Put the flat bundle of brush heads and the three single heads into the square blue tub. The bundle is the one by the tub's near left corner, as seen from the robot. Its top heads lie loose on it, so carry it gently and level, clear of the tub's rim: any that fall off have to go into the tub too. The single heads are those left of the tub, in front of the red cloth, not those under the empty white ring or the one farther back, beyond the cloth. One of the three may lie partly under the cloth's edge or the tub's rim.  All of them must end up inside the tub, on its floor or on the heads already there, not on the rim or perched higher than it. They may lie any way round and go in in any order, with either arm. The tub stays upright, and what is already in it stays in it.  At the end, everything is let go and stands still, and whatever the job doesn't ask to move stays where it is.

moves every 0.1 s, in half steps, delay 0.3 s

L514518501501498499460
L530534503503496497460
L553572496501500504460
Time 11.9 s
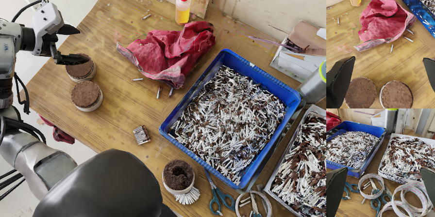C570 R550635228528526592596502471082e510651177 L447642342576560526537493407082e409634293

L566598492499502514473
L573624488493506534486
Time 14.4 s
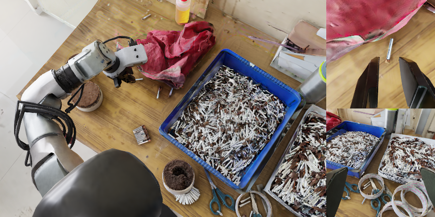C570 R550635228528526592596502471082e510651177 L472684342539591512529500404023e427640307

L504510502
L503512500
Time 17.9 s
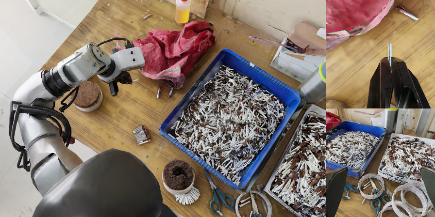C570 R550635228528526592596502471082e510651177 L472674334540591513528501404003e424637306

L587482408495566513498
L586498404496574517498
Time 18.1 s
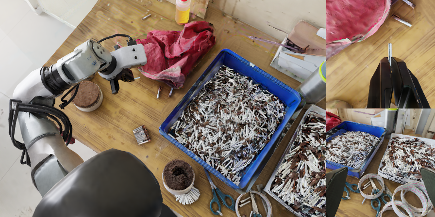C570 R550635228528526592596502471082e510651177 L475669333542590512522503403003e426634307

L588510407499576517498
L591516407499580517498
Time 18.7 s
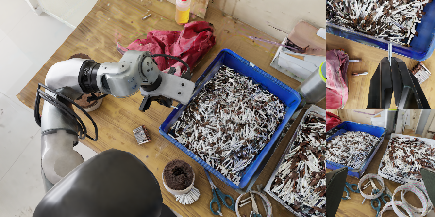C570 R550635228528526592596502471082e510651177 L500662310536592485458502409003e447628313

L520568493504516502498
L514550498504508499498
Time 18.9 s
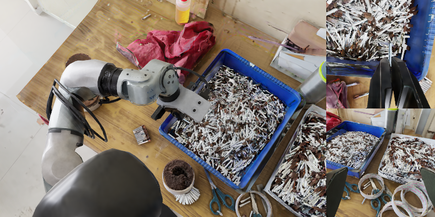C570 R550635228528526592596502471082e510651177 L507667303529593478441499419003e454628313

L510526502
L510508499
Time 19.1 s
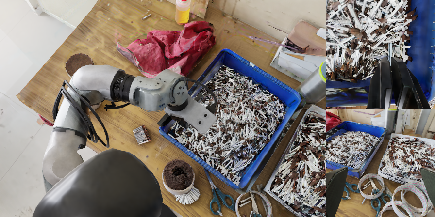C570 R550635228528526592596502471082e510651177 L509674300525594475434498425003e457632313

L510498499
L507498499
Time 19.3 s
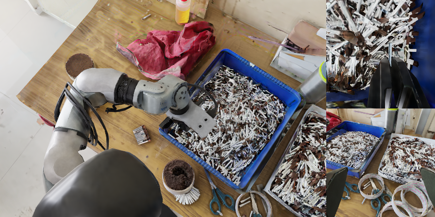C570 R550635228528526592596502471082e510651177 L510679300524594476433498426003e458634312

L507498499
L506496500
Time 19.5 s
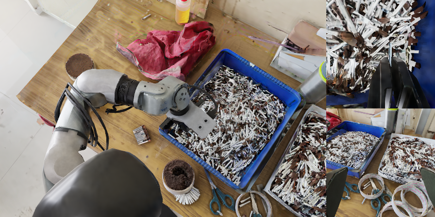C570 R550635228528526592596502471082e510651177 L510679300524594476433498426003e458634312

L504496502
hold
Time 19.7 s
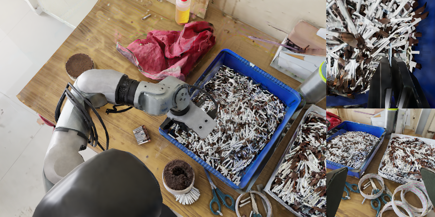C570 R550635228528526592596502471082e510651177 L510680300524594476433498426003e458634312

hold
hold
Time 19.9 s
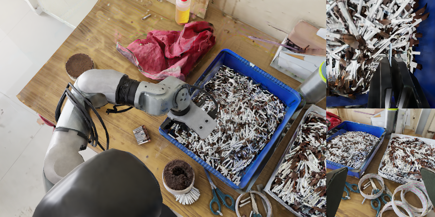C570 R550635228528526592596502471082e510651177 L511679301525594476433499426003e458634312

L501500499500500500520
L501500499500500500520
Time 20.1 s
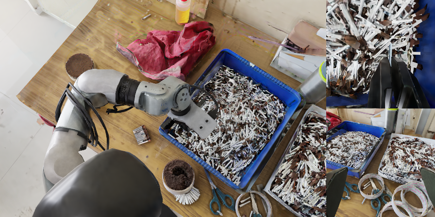C570 R550635228528526592596502471082e510651177 L511679301525594477433500426003e458634312

L500500500500500500514
hold
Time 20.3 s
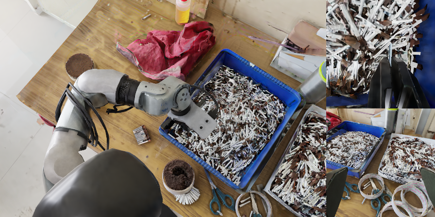C570 R550635228528526592596502471082e510651177 L511679301525594477432500426005e458634312

hold
hold
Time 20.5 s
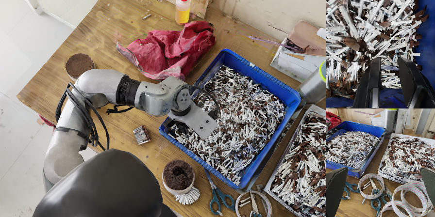C570 R550635228528526592596502471082e510651177 L511679300525594476432500426021e459634312

hold
L499470501
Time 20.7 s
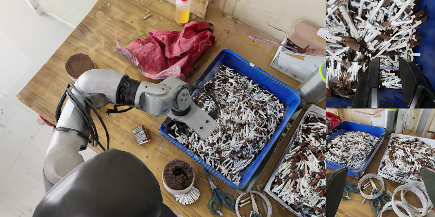C570 R550635228528526592596502471082e510651177 L511679300525594476432500426021e459634312

L496440504
L480422523513528499500
L463422536524558500500
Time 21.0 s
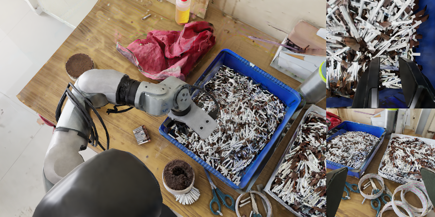C570 R550635228528526592596502471082e510651177 L511679301525594477432500426021e459633312

L451452556538580500500
L445484558542588502500
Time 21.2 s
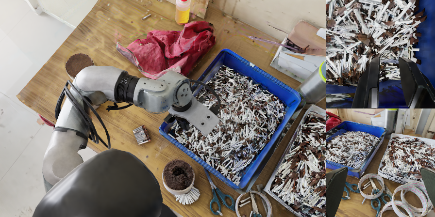C570 R550635228528526592596502471082e510651177 L511672302526594479432502427021e458630313

L446508560542590502495
L450514561544592501495
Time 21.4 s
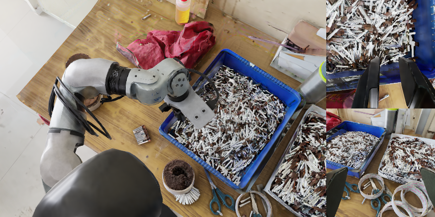C570 R550635228528526592596502471082e510651177 L508665307524596482420509440021e454625313

L449528565544592501500
L443536571543592499500
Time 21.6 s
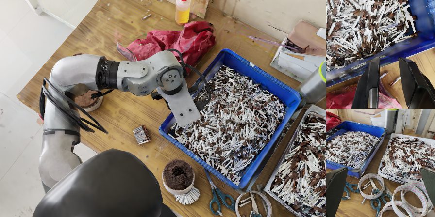C570 R550635228528526592596502471082e510651177 L503663312520597489408515465020e449623313

L446560568528566501500
L446580562515540502500
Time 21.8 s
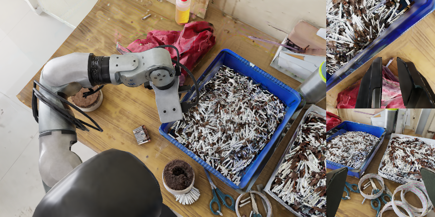C570 R550635228528526592596502471082e510651177 L499665318518598497402518492017e444623313

L465580539504516502500
L479566522
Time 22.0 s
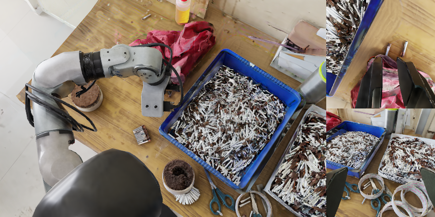C570 R550635228528526592596502471082e510651177 L494668325518598505403517519017e441624312

L494538505
L497518500
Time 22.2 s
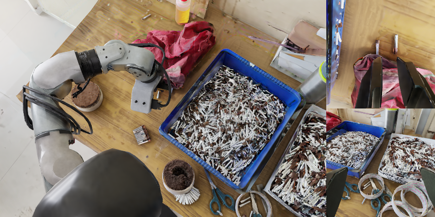C570 R550635228528526592596502471082e510651177 L490675330518598507406515530017e439626312

L500506497
L499504496
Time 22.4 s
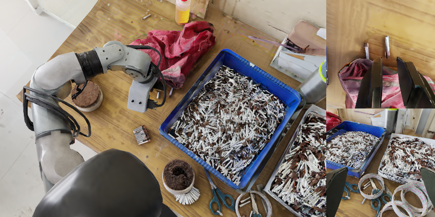C570 R550635228528526592596502471082e510651177 L488680332518598508406515531017e439627312

L499504496
L499504496
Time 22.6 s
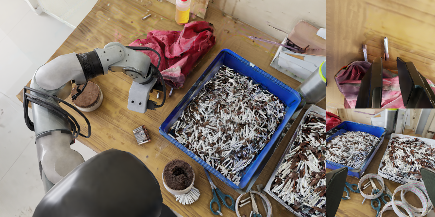C570 R550635228528526592596502471082e510651177 L488681332518598508406515532017e439628312

L499504496
hold
hold
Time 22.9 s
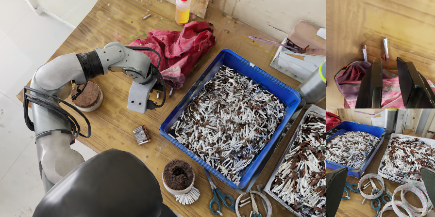C570 R550635228528526592596502471082e510651177 L488682332518598508406515532017e439628312

hold
hold
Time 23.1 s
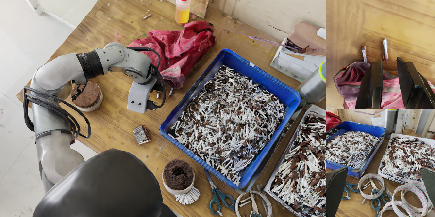C570 R550635228528526592596502471082e510651177 L488682332518598508406515532017e439628312

hold
L506512503
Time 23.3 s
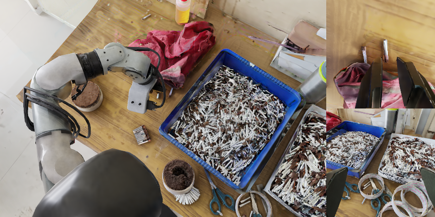C570 R550635228528526592596502471082e510651177 L488682332518598507406515532017e439628312

L511522506
L510528508
L504526510
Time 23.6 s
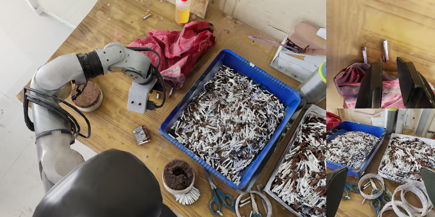C570 R550635228528526592596502471082e510651177 L488682331519598507406516531017e439628312

L501520507
L501516507
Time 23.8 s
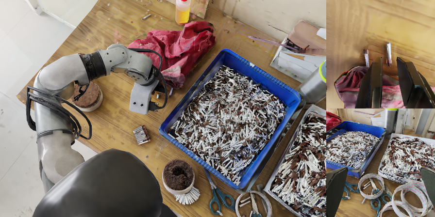C570 R550635228528526592596502471082e510651177 L489684331519598506406516532017e440629312

L500508506503498500483
L500506506503498500483
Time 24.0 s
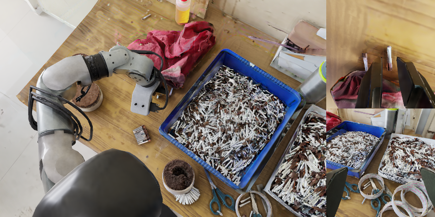C570 R550635228528526592596502471082e510651177 L490687331519598506407516532017e441630313

L499504501501500501495
L499504501
